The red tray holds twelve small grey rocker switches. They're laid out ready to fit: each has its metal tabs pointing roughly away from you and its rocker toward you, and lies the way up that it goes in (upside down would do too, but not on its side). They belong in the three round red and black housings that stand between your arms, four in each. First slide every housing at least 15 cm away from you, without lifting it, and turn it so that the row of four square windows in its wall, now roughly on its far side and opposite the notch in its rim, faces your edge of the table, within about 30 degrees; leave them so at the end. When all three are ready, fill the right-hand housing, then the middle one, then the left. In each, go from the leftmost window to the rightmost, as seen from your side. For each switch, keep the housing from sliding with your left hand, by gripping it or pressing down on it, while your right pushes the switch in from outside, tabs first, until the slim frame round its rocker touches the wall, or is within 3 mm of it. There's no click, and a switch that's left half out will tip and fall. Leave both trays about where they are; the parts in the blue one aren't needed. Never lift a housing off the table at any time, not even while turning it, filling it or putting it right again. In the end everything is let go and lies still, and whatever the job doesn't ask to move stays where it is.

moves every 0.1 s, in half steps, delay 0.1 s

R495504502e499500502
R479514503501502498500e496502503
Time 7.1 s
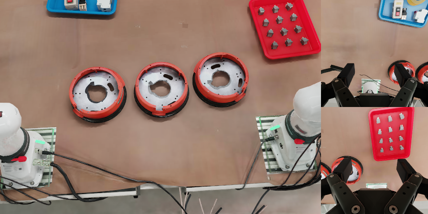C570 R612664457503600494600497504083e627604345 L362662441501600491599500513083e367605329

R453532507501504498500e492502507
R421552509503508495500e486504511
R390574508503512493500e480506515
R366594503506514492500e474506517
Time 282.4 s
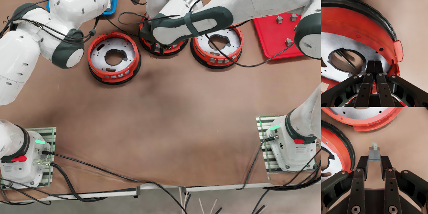C570 R494741399497600497593502464024e589617348 L508761455536593489527501596000e419666366

R450588523506504492490 L501582503498502495500
R467576522505504494490 L501582503498502495500
R476568524507504494490 L501582503498502495500
R479558526508504497490 L501582503498502495500
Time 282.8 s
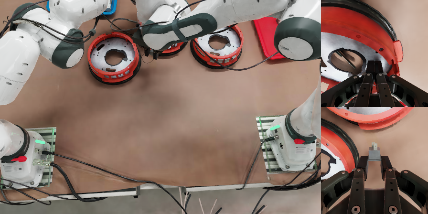C570 R491752399500600496593499463024e582623350 L508761455536593489527501596000e419666366

R482552525510502498490 L501582503498504495500
R482544525509502500490 L501582503498504495500
R485536528509502500490 L499582502498502495500
R488530534509502500490 L500582500
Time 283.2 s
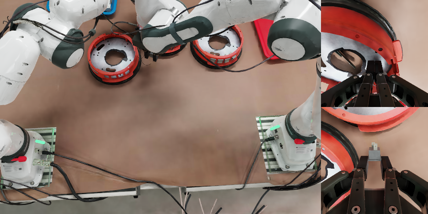C570 R490755400500600496593499463024e580625351 L509761456537592489527500596000e419666366

R491526538507502499490 L498582499
R491524533507502499490 L498582499
R490524535507500499490 L498582499
R488522534507500499490 L498582499
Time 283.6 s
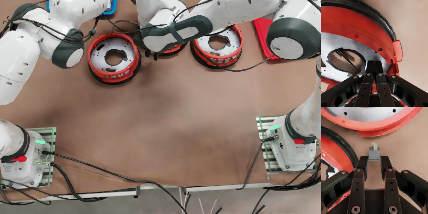C570 R491755402499600497592499462024e580625352 L509761456537592489527500596000e419666366

R488522534507498499490 L498582499
R486522531507498499490 L498582499
R485522526507498499490 L498582499
R484522524507498499490 L498582499
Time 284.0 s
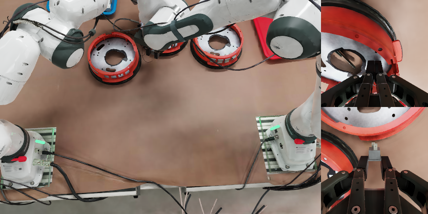C570 R492755404499600497592499461024e580625352 L509761456537592489527500596000e419666366

R484524521507498499490 L498582499
R484524521507498499490 L498582499
R484524521507498499490 L498582499
R485522517505498498490 L498582499
R490516513 L498582499
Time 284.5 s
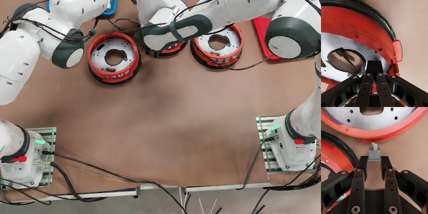C570 R491757405500600499593500463024e579626353 L509761456537592489527500596000e419666366

R492508507 L498582499
R496500503 L498582499
R500494500 L498582499
R502492496 L498582499
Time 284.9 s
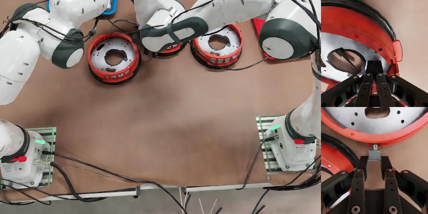C570 R489759407500600500593500463024e578628354 L509761456537592489527500596000e419666366

R504494495 L498582499
R505494494 L498582499
R505496494 L498582499
R505496494 L498582499
R507496494 L498582499
R507496494 L498582499
R506496496 L498582499
R508496497 L498582499
R508496497 L498582499
R508496497 L498582499
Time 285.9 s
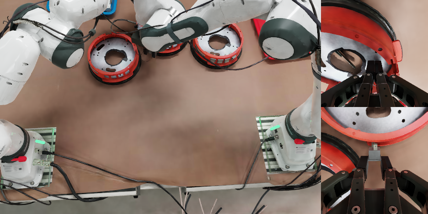C570 R489758407500600500593500462024e578628354 L509761456537592489527500596000e419666366

R506498496 L498582499
R504500497 L498582499
L498582499
L498582499
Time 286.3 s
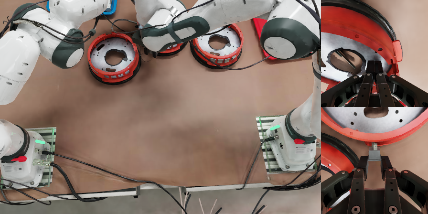C570 R490758406500600500593500462024e578628354 L509761456537592489527500596000e419666366

R501500503 L497582496
R500500504 L495582496
R502500505 L494582493
R501500507 L493582490
R501500507 L490582489
R500500509 L489582486
R500500509 L486582482
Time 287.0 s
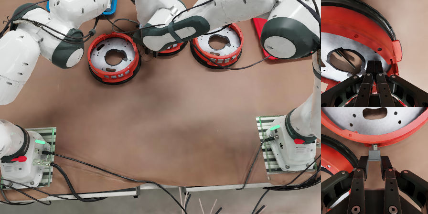C570 R491758407500600500592500462024e579628354 L509761456537592490527500596001e419666366

R500500509 L485582480
R500500509 L483582479
R500500509 L482582476
R500500509 L480584473
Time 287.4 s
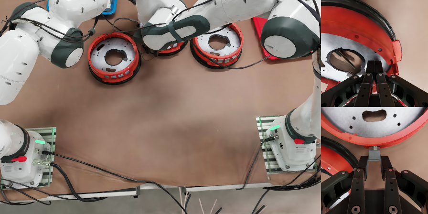C570 R491758408500600500592500461024e579628354 L509761456539592490527499596000e419664365

R499500511 L479584470
R498500508 L479584470496504500500
R498500508 L479584470495504502500
R497500505 L479584470495504502500
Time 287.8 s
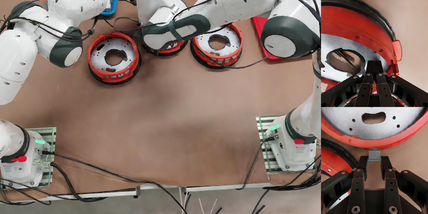C570 R491758409500600500592500461024e579628355 L509761456539592491526498596000e419663365

R496500505 L479584470493504501500
R496500505 L479584470493504501500
R496500505 L479584470493504501500
R496500505 L479584470493504501500
R496500505 L479584470493504501500
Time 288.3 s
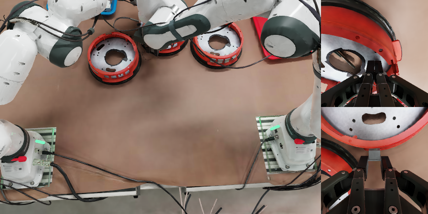C570 R492758409500600500592500462024e579628355 L509761456539591491526498596000e419663365

R496500505 L479584470493504501500
R496500505 L479584470493504501500
R496502503 L479584470492504503500
R496502503 L479584470492504503500
